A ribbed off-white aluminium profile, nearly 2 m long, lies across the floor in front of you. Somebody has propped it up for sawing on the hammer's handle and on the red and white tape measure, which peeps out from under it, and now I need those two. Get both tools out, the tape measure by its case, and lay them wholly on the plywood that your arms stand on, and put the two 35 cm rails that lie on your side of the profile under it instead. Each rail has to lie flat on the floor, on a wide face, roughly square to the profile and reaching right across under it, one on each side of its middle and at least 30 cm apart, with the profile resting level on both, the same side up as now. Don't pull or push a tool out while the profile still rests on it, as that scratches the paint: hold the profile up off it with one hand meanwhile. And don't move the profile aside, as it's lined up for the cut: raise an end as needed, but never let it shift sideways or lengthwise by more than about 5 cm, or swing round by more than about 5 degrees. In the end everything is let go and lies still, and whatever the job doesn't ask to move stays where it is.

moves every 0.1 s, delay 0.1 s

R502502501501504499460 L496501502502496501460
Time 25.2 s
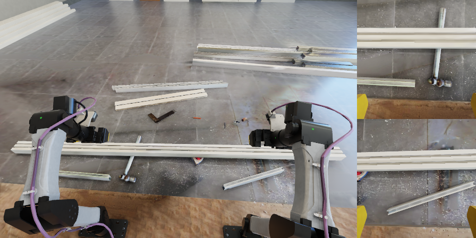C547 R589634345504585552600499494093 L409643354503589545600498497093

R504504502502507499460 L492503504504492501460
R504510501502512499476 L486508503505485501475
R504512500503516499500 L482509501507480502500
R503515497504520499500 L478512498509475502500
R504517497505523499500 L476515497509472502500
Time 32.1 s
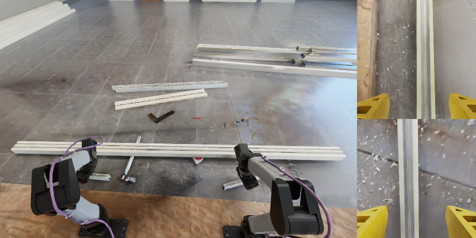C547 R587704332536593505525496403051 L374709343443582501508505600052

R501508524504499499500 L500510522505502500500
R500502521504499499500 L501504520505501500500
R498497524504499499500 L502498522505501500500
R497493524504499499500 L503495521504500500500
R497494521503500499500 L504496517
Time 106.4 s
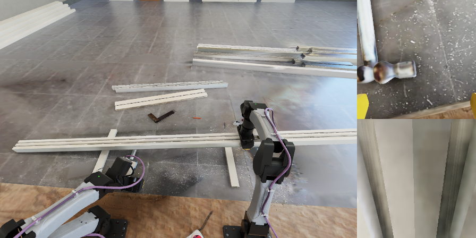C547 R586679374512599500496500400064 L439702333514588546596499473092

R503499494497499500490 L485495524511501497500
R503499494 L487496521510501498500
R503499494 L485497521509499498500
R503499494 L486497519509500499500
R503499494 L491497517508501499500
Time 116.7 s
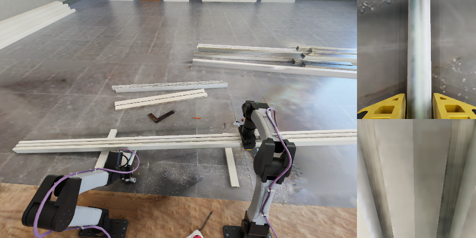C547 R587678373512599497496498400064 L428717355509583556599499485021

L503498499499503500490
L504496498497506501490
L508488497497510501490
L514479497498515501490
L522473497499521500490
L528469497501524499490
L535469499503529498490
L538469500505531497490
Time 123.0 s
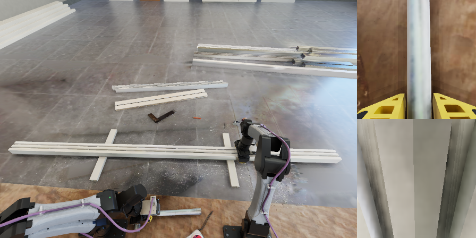C547 R588710372501600497497497400064 L467712297555584501503498400021

R501500503 L504496502
R501500502 L503497501
L504496502
L504496502
L503496502
L503496502
R501500501501501500530 L504496502500500498540
R501499501501501500530 L504496502500500498540
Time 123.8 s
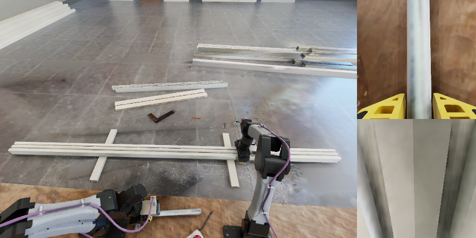C547 R589710372501600497497497400065 L467712297555584500503498400025

R501500500500501500526 L503496502500500498531
R499501498 L503497504
R499503497 L503497504
R498503496 L503497505
R498504495 L502497505
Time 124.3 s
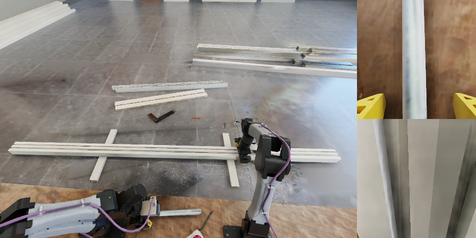C547 R589709374502600499498499400092 L468712296556583498502496400059

R498500495 L502492507503499499500
R498496494 L501486508504499499500
R498484494 L501476507504499500500
R497474492497502500500 L500467507503499501500
R497460490497502500500 L501456507503499501500
R497449488497502501500 L499451507503499501500
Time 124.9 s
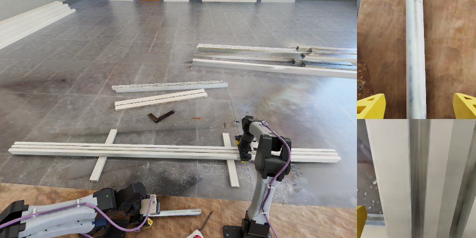C547 R590705376502600500498500400092 L469705296558581499502497400059

R496446487497502501500 L497455505503499502500
R496447486498502501500 L496460505503499503500
R495459484497502501500 L494473504502499504500
R494472481495502501500 L494480505502498504500
R495484481494502501500 L493492503501498505500
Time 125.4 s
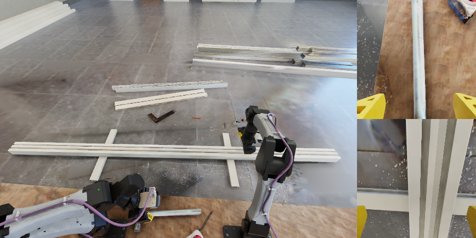C547 R590689377503600502498502400092 L472689297561579500502499400059

R495490483495502501500 L494499501500499505500
R495493486496502501500 L494503501500498505500
R496494488497502501500 L496502501500499504500
R496494490498502501500 L496501502501499504500
R496494490 L496500503501499504500
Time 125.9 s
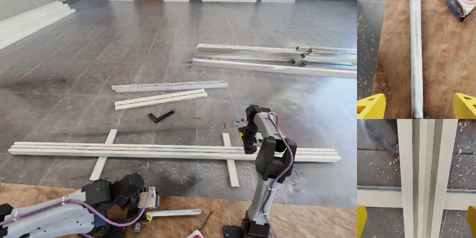C547 R590687375503600499498499400092 L471688297560580499502498400059

R496494491 L496499503501499503500
R496494491499503501500 L497499503501499503500
R496494491 L497499503501499503500
R496494491 L497499503501499502500
R496494491 L497499503501499502500
R496494491499502501500 L497499503502499502500
R496495491 L497499503501499503500
R496496491 L497499503501499503500
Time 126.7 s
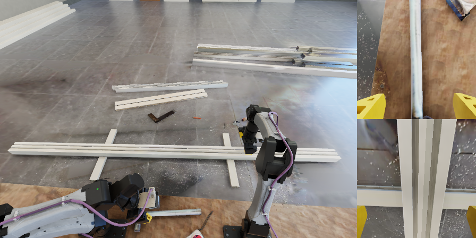C547 R590686375503600500499500400092 L470688296559581499502497400059

R496500492498502501500 L497499503501499503500
R496502492497502501500 L498499504502499502500
R496502492497502501500 L498499504502499502500
R497502492497502501500 L498499504502499502500
R497502493497502501500 L498499504502499502500
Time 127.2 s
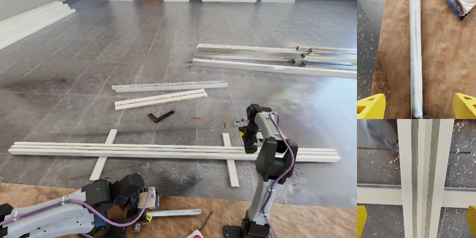C547 R590685374503600500499500400092 L470688296559581499502497400059

R497502493498502501500 L498499504502499502500
R497502494498502501500 L498499503501499502500
R497502494498502501500 L498498503
R497502494498502501500 L498498504
R497502494498502501500 L499497504
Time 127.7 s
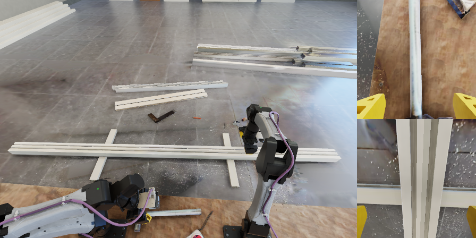C547 R590685374503600500499500400092 L470689296558582499502497400059

R497502494498502501500 L500496504
R497502494498502501500 L500496503
R497502494498502501500 L500496504
R497502494 L500496504
R497501495 L501496504
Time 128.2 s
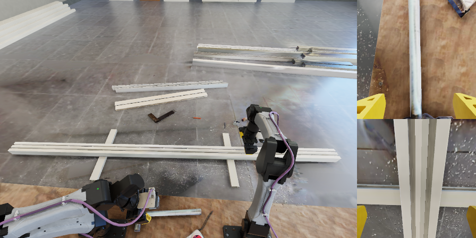C547 R590685374502600499497499400092 L470689296558582498502497400059

R498500497 L501496504
R498500499 L501496504
R498500499 L501496504
R498500499 L501496504
R498501499 L501496504
R498501499 L500496504
R498500499 L501496504
R498500499 L500496504
R498500499 L500496504
R498500499 L500496504
R498501499 L500496504
R498501499 L501496504
L501497504
L500498504
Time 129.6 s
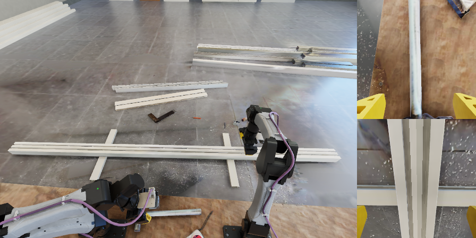C547 R589685373502600498497498400093 L470688296558582498502497400059

L500498504
L500498503
L500498503
L500498503
L500498503
L500498503
L500498503
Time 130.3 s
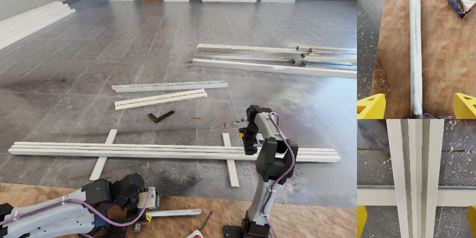C547 R589685373502600497496498400093 L470688296558582499502497400059

done
